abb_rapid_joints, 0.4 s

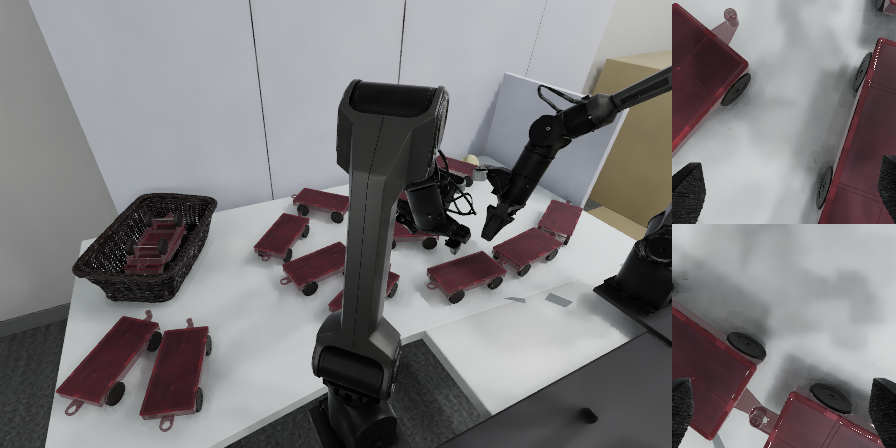R joints 23 88 -42 23 40 -23, 226 -146 89, 3 32 -95, 49 -83 -26, 93. L joints -46 102 -55 -26 24 47, 245 -5 95, 16 -44 -88, -94 -35 1, 93. Camera -229 435 569, 74 -33 -58, -41 -91 0
T_ROB_R: MoveAbsJ [23.1,88.4,-41.9,22.8,40.5,-23.4], vmax, fine, tool0;
T_ROB_R: g_MoveTo 93.2;
T_ROB_L: MoveAbsJ [-46.3,101.6,-55.0,-25.8,23.8,47.5], vmax, fine, tool0;
T_ROB_L: g_MoveTo 93.2;

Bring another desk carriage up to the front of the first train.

T_ROB_R: MoveAbsJ [33.2,90.0,-42.6,28.2,35.0,-38.2], vmax, fine, tool0;
T_ROB_R: g_MoveTo 93.5;
T_ROB_L: MoveAbsJ [-38.3,95.7,-47.8,-25.7,28.4,51.8], vmax, fine, tool0;
T_ROB_L: g_MoveTo 93.9;
